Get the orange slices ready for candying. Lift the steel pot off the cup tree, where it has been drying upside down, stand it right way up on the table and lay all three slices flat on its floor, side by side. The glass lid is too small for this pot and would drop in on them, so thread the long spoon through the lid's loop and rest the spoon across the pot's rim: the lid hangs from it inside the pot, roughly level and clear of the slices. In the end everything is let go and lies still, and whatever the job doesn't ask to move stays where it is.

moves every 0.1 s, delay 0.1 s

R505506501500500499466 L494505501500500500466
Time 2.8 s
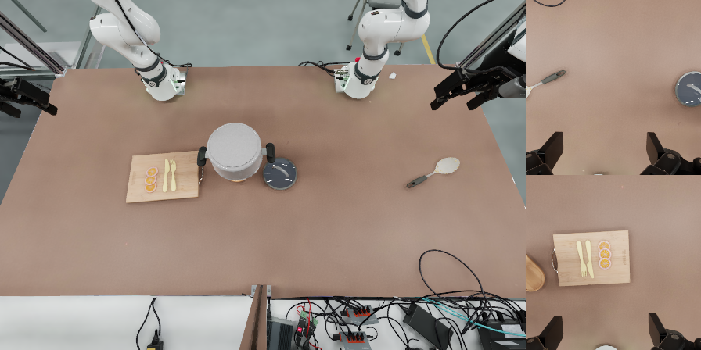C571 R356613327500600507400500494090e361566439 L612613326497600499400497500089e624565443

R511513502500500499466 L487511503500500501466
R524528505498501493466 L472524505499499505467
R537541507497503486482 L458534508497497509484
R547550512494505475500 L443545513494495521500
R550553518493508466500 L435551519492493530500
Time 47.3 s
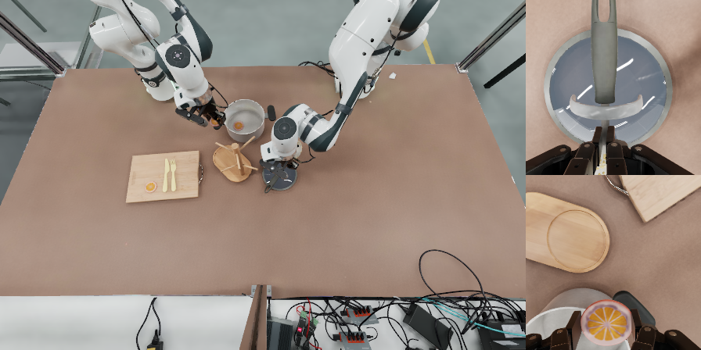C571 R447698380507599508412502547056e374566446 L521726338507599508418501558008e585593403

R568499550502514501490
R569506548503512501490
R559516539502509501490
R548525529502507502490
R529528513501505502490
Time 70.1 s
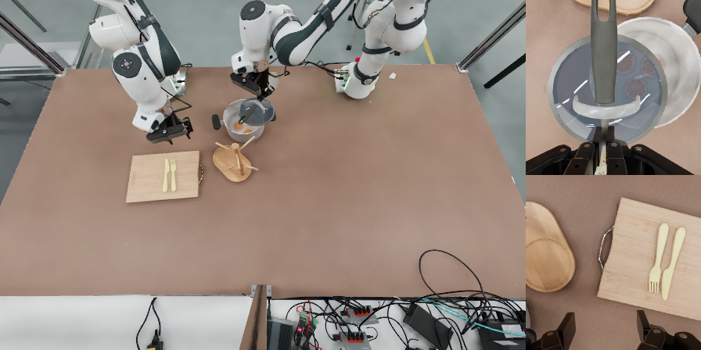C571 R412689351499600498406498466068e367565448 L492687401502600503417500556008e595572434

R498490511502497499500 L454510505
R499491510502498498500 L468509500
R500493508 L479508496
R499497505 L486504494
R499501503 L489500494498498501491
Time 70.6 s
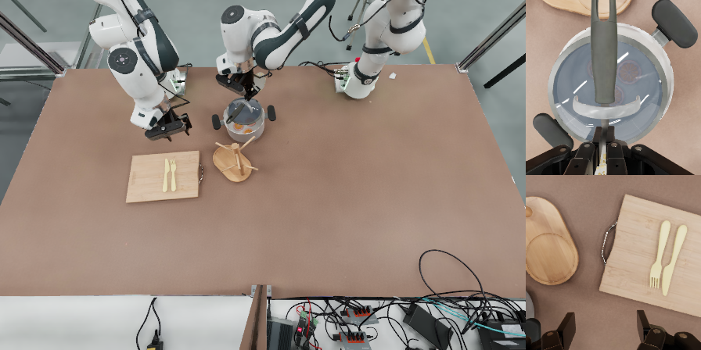C571 R412686353500600500407499463068e367565450 L480692405503600504417501556008e585578430

R499504502 L490497495497498501491
R499504501 L490496495497498501491
R500503500 L491496495497498501491
R501502498 L491496495497498501491
R502501498 L491497496
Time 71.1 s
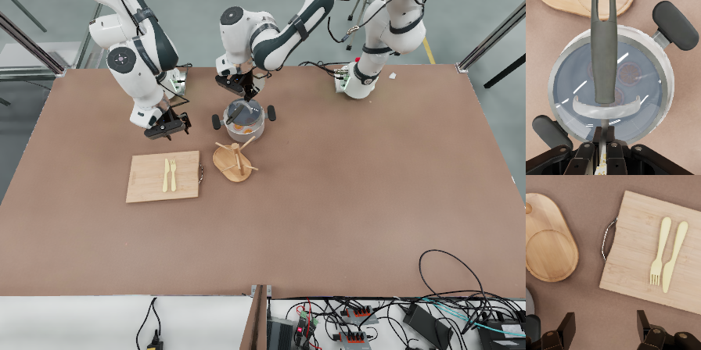C571 R411686354500600500407500463068e366565451 L479693404503600502417501555008e584579430

R502501497 L493499498
R502501497 L496501499
R501501498 L499502499
R501501498
hold
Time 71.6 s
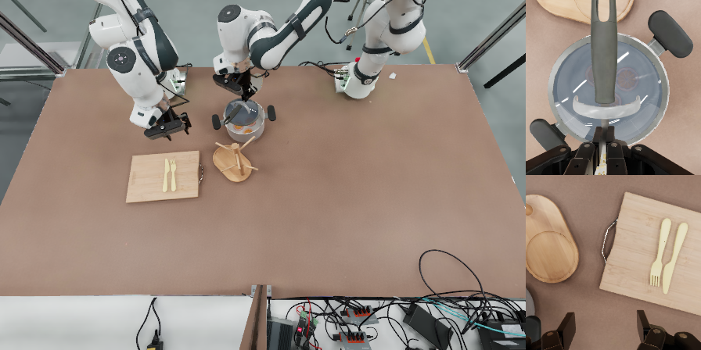C571 R412686354500600500407500463068e366565451 L477692403502600501416502554008e583580429

L502499499
L501498500
L501498500
L501498500
hold
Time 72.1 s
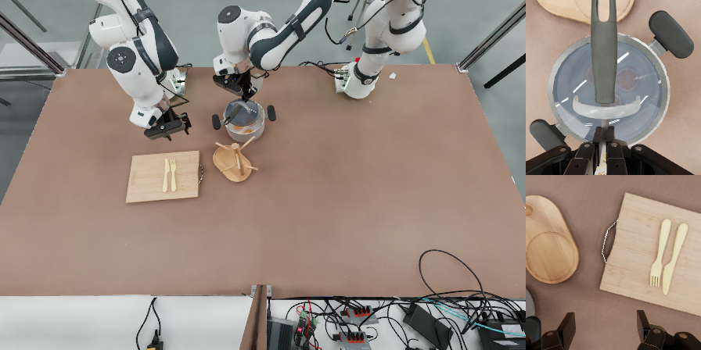C571 R412686354500600500407500463068e367565451 L477692403502600501416501554008e583580429

L502499500
L502499500
L503504503
L504509505
L504516506
L505523506
L503527505
L501530503
L499530502
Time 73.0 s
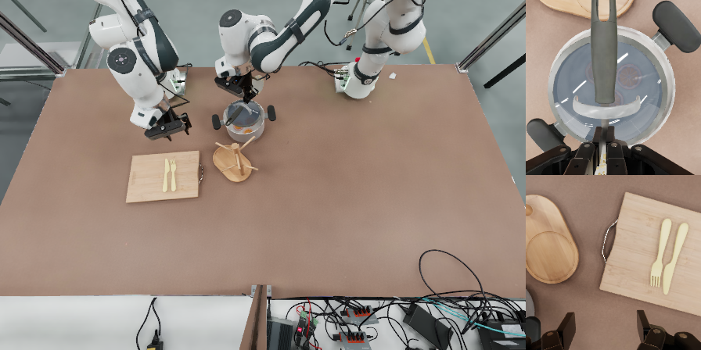C571 R412687354500600500407500463068e367565451 L478697404504600501416502555008e583581428

L499530501
L499529501
L499529500
L500528500
L500527499
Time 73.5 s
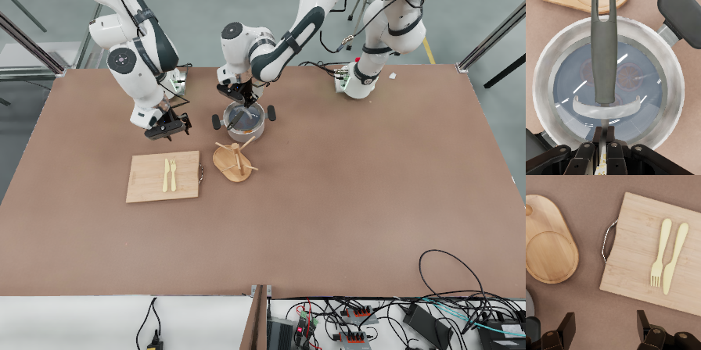C571 R412687354500600500407500463068e367565451 L478706405504600502416502555008e580583426

L501523499
L501519499
L501515500
L501513500
L501510500
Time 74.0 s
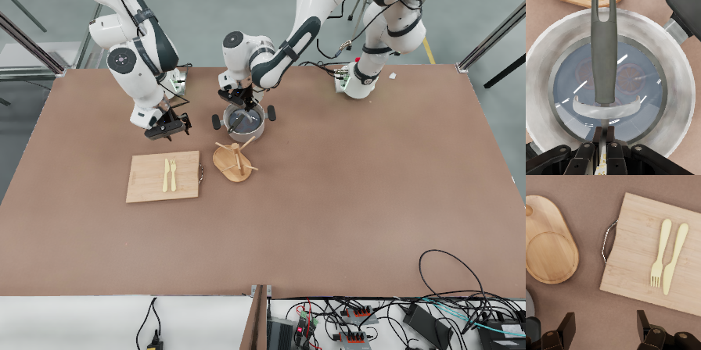C571 R412687354500600500407500463068e367565451 L478712405504600502416502555008e577586425

L501508500
L501506500
L501506500
L502505500
L502504501
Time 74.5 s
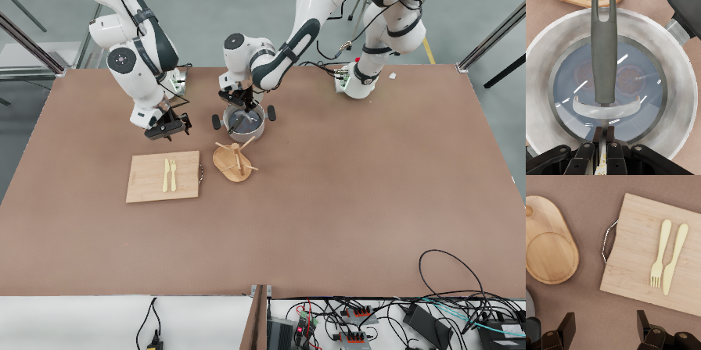C571 R412687354500600500407500463068e367565451 L478713405503600502416501554008e577586425

L501501501
hold
L502500501
L502500501
L502500501
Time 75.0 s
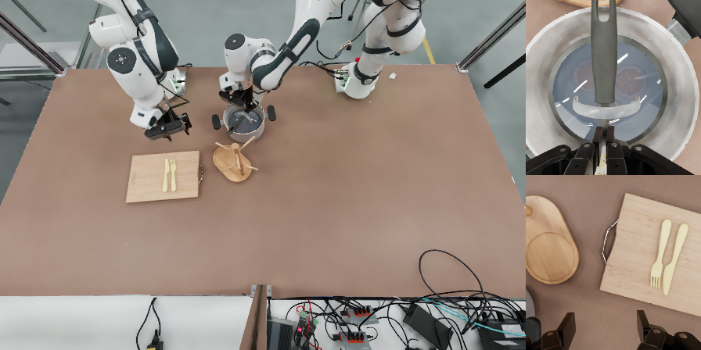C571 R412687354500600500407500463068e367565451 L478714405502600501416501554008e577586425

L502500501
L502500501
L502500501
L502500501
L502500501
L501499501500500500521
L500499501500500500521
L500499501500500500521
L500499500500500500511
L499491499
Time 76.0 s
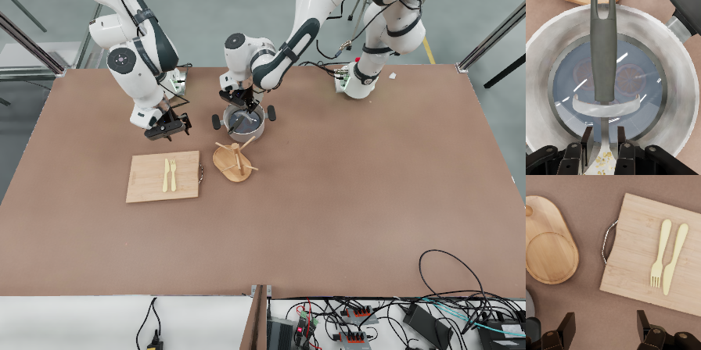C571 R412687354500600500407500463068e367565451 L478714405502600501416502554029e577586425

L499483498
L500462498
L501444499
L511425504501500500500
L518412509
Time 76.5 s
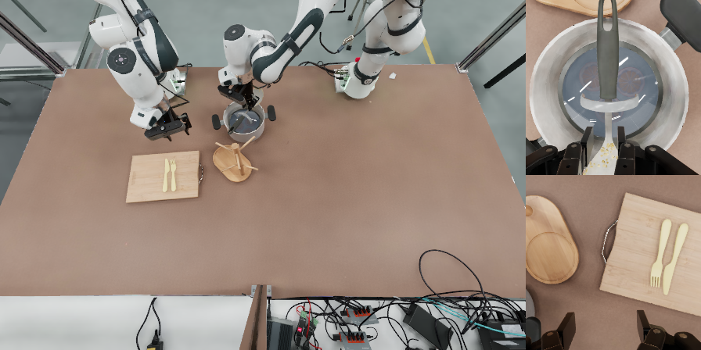C571 R412687354500600500407500463068e367565451 L478705404502600498416503554030e581582428

L537417516503500502500
L555428521504501502500
L562451522504502501500
L563469522504502500500
L548483518504502500500
